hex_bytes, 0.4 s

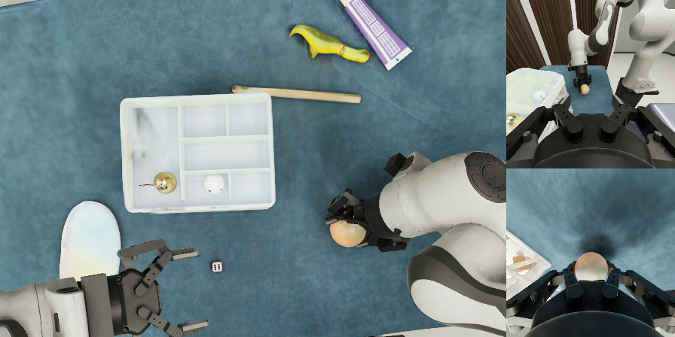R 163 967 -18, -39 90 -21, 79 20 -58, 57. L -76 762 -94, 90 42 13, 15 0 -99, 85. Camera 998, 0 100 9, 100 0 0

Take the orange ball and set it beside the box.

7EA7F87DB7F680C802CBE800800800800800800003
